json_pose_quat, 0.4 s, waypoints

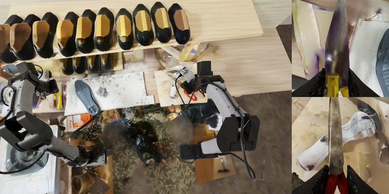R 372 -259 85, 32 29 -90, 61 -79 -4, 27. L 379 485 94, 18 9 -98, 26 -96 -4, 31. Camera 67 -20 878, 30 -2 -96, -6 -100 0
{"right": {"position": [0.372, -0.259, 0.085], "rotation": [0.088, -0.925, -0.308, -0.202], "gripper": 0.027}, "left": {"position": [0.379, 0.485, 0.094], "rotation": [0.032, -0.986, -0.131, -0.097], "gripper": 0.031}}

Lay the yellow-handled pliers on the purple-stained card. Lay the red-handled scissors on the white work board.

{"right": {"position": [0.377, -0.196, 0.103], "rotation": [0.088, -0.914, -0.321, -0.232], "gripper": 0.000}, "left": {"position": [0.392, 0.531, 0.078], "rotation": [0.015, -0.986, -0.115, -0.120], "gripper": 0.000}}
